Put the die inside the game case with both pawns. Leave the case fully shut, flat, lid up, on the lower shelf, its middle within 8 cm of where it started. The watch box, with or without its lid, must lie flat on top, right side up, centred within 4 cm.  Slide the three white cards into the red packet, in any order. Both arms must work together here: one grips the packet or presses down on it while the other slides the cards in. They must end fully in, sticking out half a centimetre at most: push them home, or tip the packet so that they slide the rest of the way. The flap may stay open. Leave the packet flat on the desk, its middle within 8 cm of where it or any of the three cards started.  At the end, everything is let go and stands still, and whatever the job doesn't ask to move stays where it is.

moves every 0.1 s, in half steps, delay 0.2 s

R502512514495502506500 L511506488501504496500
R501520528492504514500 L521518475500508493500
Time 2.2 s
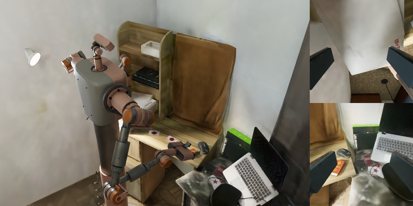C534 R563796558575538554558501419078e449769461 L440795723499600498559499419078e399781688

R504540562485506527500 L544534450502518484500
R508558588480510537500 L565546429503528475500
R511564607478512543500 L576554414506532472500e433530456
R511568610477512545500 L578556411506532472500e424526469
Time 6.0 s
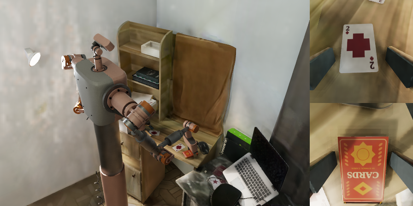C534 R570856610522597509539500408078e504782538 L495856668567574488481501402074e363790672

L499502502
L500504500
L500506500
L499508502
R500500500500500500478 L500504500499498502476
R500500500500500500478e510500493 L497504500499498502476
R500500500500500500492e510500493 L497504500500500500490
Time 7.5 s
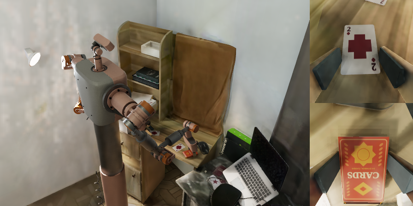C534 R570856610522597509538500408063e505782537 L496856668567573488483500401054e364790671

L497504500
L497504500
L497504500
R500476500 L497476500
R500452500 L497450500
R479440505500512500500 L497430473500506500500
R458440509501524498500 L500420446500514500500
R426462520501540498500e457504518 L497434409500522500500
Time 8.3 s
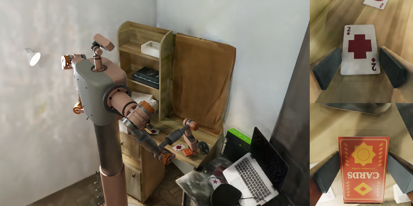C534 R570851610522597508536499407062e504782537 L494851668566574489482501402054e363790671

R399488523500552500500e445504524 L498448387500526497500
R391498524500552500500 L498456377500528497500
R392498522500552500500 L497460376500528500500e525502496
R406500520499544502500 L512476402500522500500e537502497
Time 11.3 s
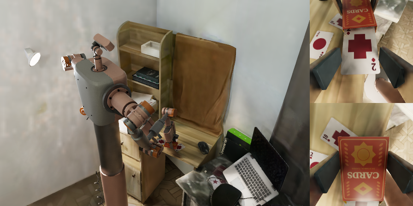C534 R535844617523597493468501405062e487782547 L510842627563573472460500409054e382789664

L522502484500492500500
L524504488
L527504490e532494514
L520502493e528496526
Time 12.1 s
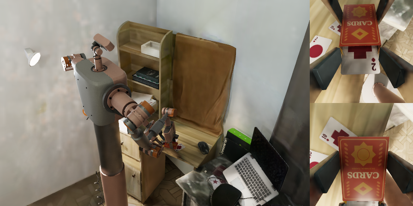C534 R535844617523597492469500405062e487782547 L517843623565573478468500405054e389788660

hold
L500500500500500500517
L500500500500500500517
L500500500500500500506
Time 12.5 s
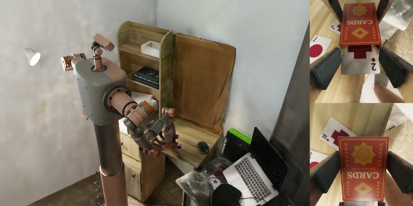C534 R535844617523597492469500405062e487782547 L517843623565573478468500405059e389788660

hold
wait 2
L486476509
L473450517500502500500
L498468553500516500500
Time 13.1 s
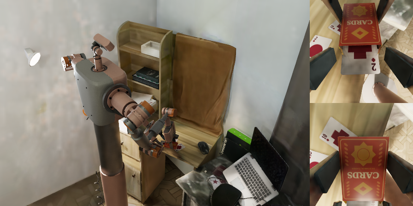C534 R535844617523597492469500405062e487782547 L517842623565573478468500405071e389788662

L529500586502526501500
L550516614503530502500
L558522620503532502500
L554536602502524501500
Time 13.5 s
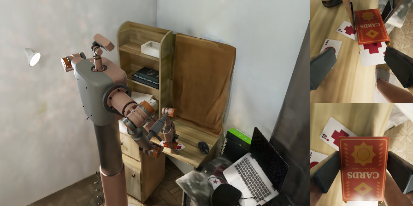C534 R535844617523597492469500405062e487782547 L518838633561573469454500411071e393786677

L548546580500516503500e566456541
L528550540500508503500e542482496
L517546507
L507526498
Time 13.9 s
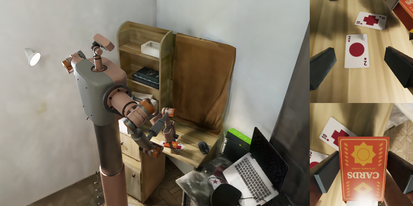C534 R535844617523597492469500405062e487782547 L528847652554575461440502420071e407776695

L501510498
hold
hold
hold
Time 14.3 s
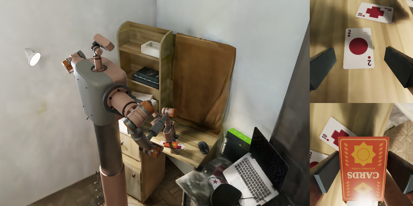C534 R535844617523597492469500405062e487782547 L529851651553575460440501420071e410776692

hold
L502512501
L505522504
L505522504499498502500
L504516501
L503512500
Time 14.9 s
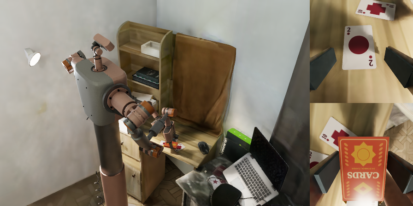C534 R535844617523597492469500405062e487782547 L529854652553575460439501420071e411775692

L500510500
L500506500
hold
hold
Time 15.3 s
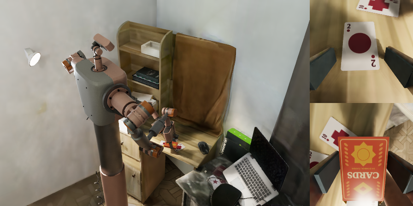C534 R535844617523597492469500405062e487782547 L530856652553575460440500420071e412775691

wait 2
L499502502
L500504500
L500504500501498498479
L500502500501498498479
L498500499500500500492
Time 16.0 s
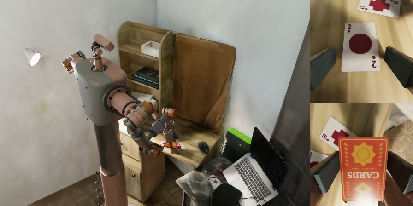C534 R535844617523597492469500405062e487782547 L531856652554575461440501420064e412775691

hold
hold
hold
L500500500500500500506
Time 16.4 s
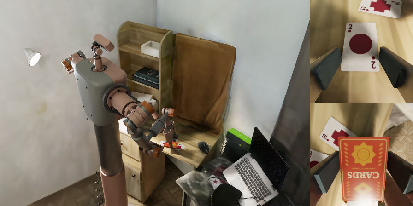C534 R535844617523597492469500405062e487782547 L531856652554574461441501420054e412775691

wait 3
L500472500
L500442500
L473428483501496498500
L445430467501492498500
L410452447501488498500
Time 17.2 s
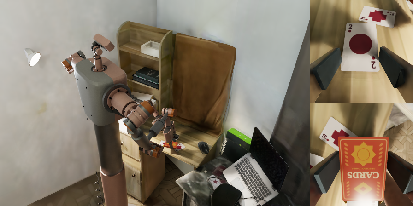C534 R535844617523597492469500405063e487782547 L530848652555574462442501418054e408777691

L393466436501484498500e378558430
L383474429500484500500e373552407
L384474428500482500500
L422486440500486500500
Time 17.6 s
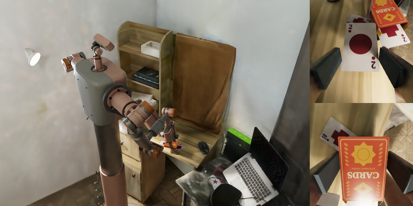C534 R535844617523597492469500405063e487782547 L513839641559574468450502413054e389785684

L458500449500492500500
L495514466
L519518481
L516512495
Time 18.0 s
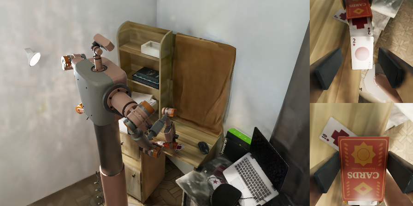C534 R535844617523597492469500405063e487782547 L499837631561574473458502409051e374790670

L500500500
L500500500
hold
hold
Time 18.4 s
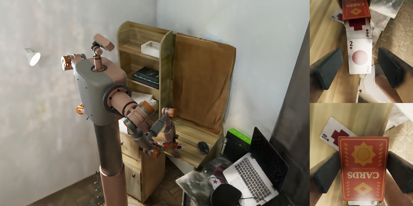C534 R535844617523597492469500405063e487782547 L501839629562574473458502409051e375790668

hold
hold
L496510502497500490514
L492518504494500481505
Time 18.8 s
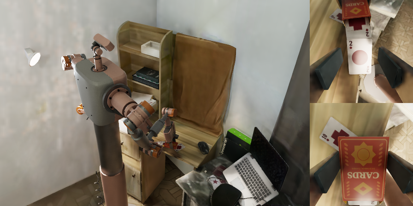C534 R535844617523597492469500405063e487782547 L501839629561574473458502409051e374790668

L484532508489500472505
L480542510486502465506
L479548512488502466513
L482546511488500469510e466496522
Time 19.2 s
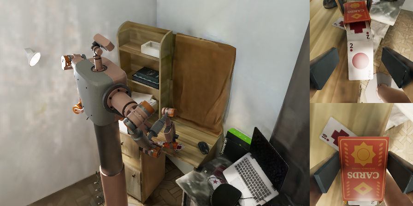C534 R535844617523597492469500405063e487782547 L501842629573561469458503409063e367790670

L492540507493500482500
L502534501496498495500
L510522497
L511516495
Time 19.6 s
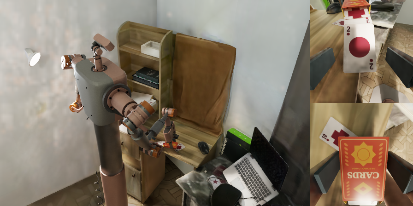C534 R535844617523597492469500405063e487782547 L498851630582546464458504409075e360789675

L507510498
L503504500
hold
hold
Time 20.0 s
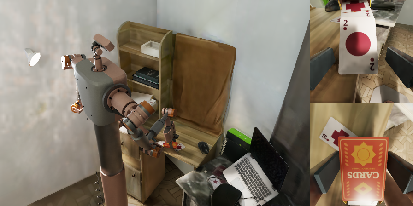C534 R535844617523597492469500405063e487782547 L499854630582545465458504409075e363790674

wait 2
L502498501501500498493
L503498502502500497493
L502498501501500498479
L499500502500500500481
L499500502500500500492
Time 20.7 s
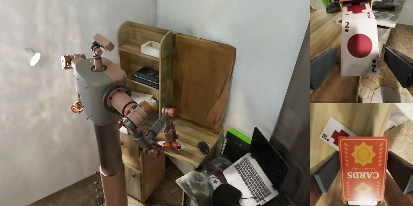C534 R535844617523597492469500405063e487782547 L500853630583544465459505409063e363790674

hold
hold
hold
L500500500500500500506
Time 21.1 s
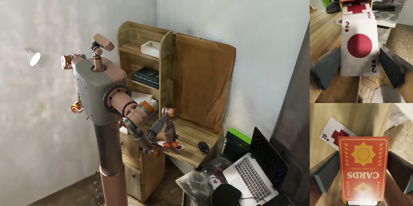C534 R535844617523597492469500405063e487782547 L500853630583544465459505409054e363790673

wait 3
L497488498502500504500
L494476498505500511500
L497460498507500520500
L498454496510500530500
L504452495512502534500
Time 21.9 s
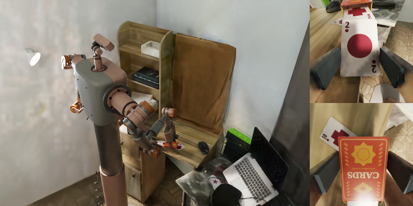C534 R535844617523597492469500405063e487782547 L499850630580550466458506409054e363790672

L508452496513502537500
L512458494513502537500
L519456491514502535500
L525466489511502528500
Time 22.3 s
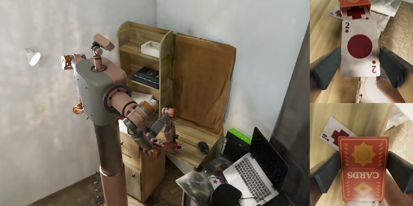C534 R535844617523597492469500405063e487782547 L498843630563572471457502410054e370790668

L531474488509500522500
L520488493505500511500
L507496498e518496509
Le503500512
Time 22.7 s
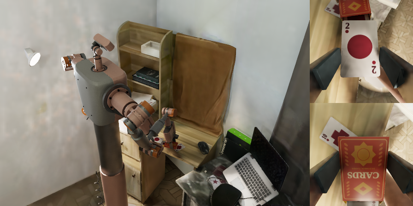C534 R535844617523597492469500405063e487782547 L503837628549584477456500410054e386789664

hold
hold
hold
L506516499497500500500
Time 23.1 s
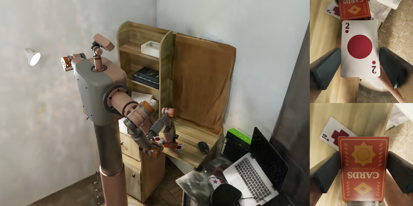C534 R535844617523597492469500405063e487782547 L503837628548585477456501410054e388788665

L508534499494500498500
L508532499
L507524500e508498516
L510512500e514496518
L513504502
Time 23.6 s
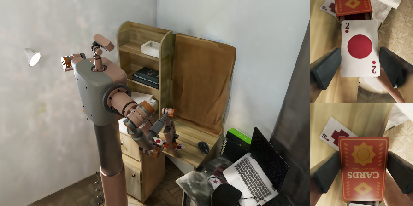C534 R535844617523597492469500405063e487782547 L505842627549584475456498410054e389788666

L516500502
L519500504
L520498497500494500500
L517498490500490500500
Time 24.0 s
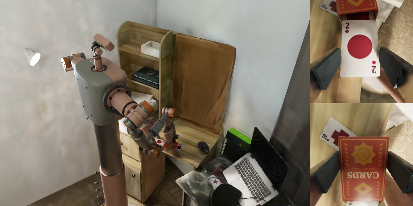C534 R535844617523597492469500405063e487782547 L507844628548584475456499410054e391787667

L517500483500486500500e513496479
L520502480500484500500e517496477
L516502485503488500500
L510500490501492498500
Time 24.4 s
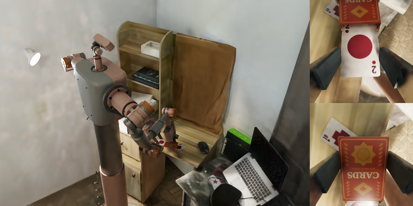C534 R535844617523597493468501405063e487782547 L511843626550584479464498407054e394787664

L516500492
L524502491e530490507
L523500492e531490512
L517500497
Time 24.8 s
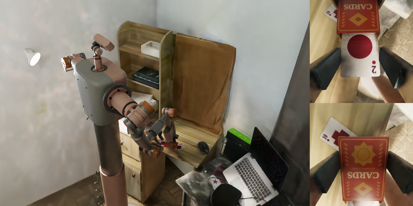C534 R535844617523597493469500405063e487782547 L514844624552584482468499405054e396786661

L507500498
hold
hold
hold
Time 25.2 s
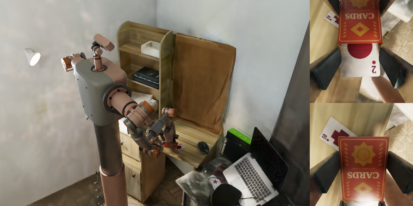C534 R535844617523597492469500405063e487782547 L517844623552583482468499405054e399785662

L499500502500500500524
L500500500500500500524
L500500500500500500509
hold
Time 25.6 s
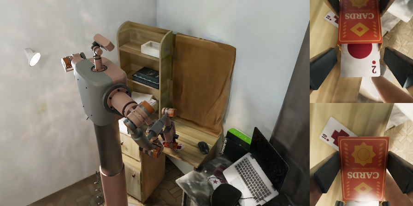C534 R535844617523597493469500405063e487782547 L517844623552583482468499405073e399785662

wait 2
L484476508502502501500
L467450515
Re528502489 L451462546504520505500
Re538504486 L443484575508540509500
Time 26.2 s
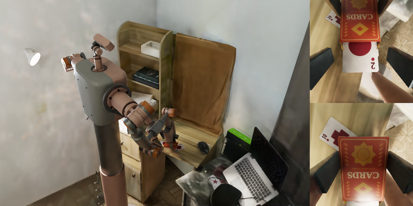C534 R535844617523597493469500405063e488782547 L515840624552584482468499405078e399785664

R499500504498488499500 L439500597513548512500
R492502511500480500500 L441504603513550512500
R479506522500460500500 L441508608514550515500e499476593
R470508530500442500500e541506475 L441508608515550513500e497476575
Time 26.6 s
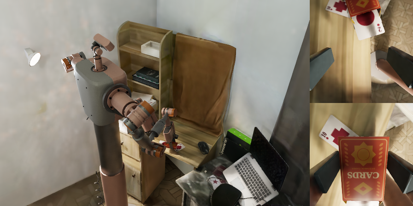C534 R534844617523597493473500404063e491782545 L503838637539588474441502419078e396784682

R467508535500436500500e550504472 L445508599512546514500
R469508532498434499500 L448506591511544513500
R468508534500436500500 L458504578510536510500e498482543
R465510534500436500500 L467504562508528506500e495492521
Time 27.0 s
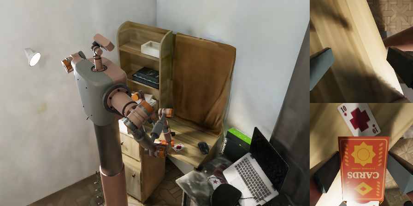C534 R528846624524597503515499401063e496783542 L491840657520594472416502446078e397779698

R466512532499436502500 L479504539504516505500
R465512531499434502500e549492494 L487502521502510504500
R466512530499434502500e552490496 L493500512
R468514526497436500500 L499500504e498508486
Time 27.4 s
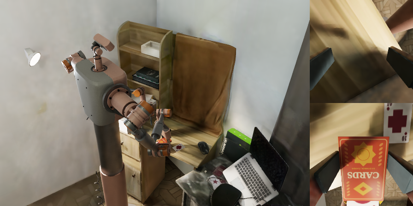C534 R521846633520597515560500420063e500783541 L485841668511596474407500462078e396776705

R468514526497438500500 Le497510480
R467514528499436502500
R468514526498436503500
R467514525496438502500
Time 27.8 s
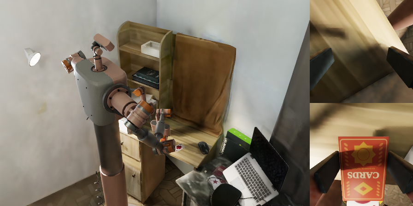C534 R515848641511597523591499459062e507780542 L484840670510596475407500464078e397776704

R469514525497438500500
R468514526496436502500
R473518520496444502500 Le497506488
R477520518496452502500 Le497508488
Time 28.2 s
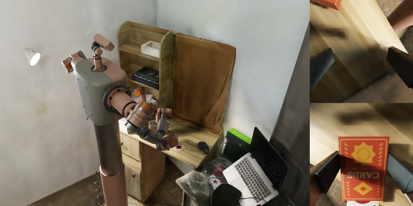C534 R508849649499597525600499508062e512777547 L484840670510596475407500464078e397776704

R488530506496474502500
R499536494496494502500
R504530488e488504499
R503522485e490506497
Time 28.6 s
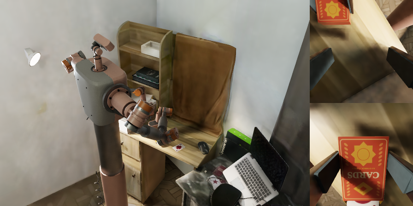C534 R504852654492597524593498537063e513773554 L484840670510596475407500464078e396777703

R502512487496504502500
R504508488
R504506488
R504506488
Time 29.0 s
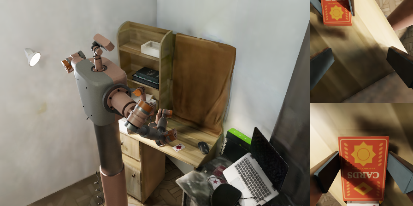C534 R504855654492597524593498538062e510774554 L484840670510596475407500464078e396777702

R504506488
R504506488
R503504492
R502502497
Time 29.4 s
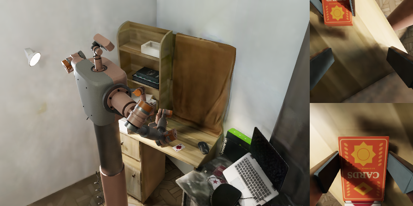C534 R503856653492597523593499537062e510774554 L484840670510596475407500464078e396777702

hold
hold
hold
R501500498500500500516
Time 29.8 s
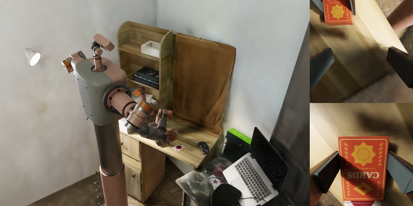C534 R504856653492597523593499537062e511774554 L484840670510596475407500464078e396777702

R501500498500500500516
R500500500500500500507
hold
hold
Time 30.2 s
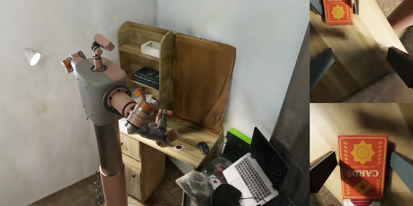C534 R504856652492597522593499537078e511774554 L484840670510596475407500464078e396777702

hold
R501470498500502500500
R502438497501504498500
R523446485511524495500
R544470468518542496500
R553488455520548493500 L513498489
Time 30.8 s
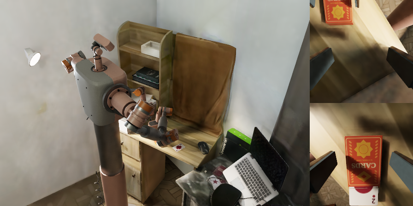C534 R505849652493597524595499532078e513774551 L484840670510596475407500464078e397777702

R554494450520552493500 L528498479
R552494453522552494500 L560496455
R553494452520552493500 L587492435
R554494450520552493500 L583510434
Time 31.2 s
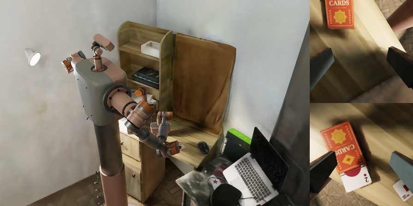C534 R515846644509592537600492494078e512782534 L488841667509596475407499464078e400777699

R553492452520552493500 L565534446
R551494451520552493495 L533544465
R550494452520550493495 L513544479
R551492451520552493500 L504526491
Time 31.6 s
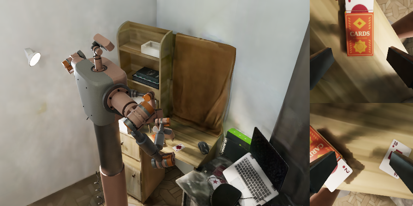C534 R527844634530585543589492455077e504787520 L503844655510596475407500464078e414774691

R554494450520554493500e429512472 L500508497
R544512463516542495500e438508487
R536528474512532497500
R522542487504516498500
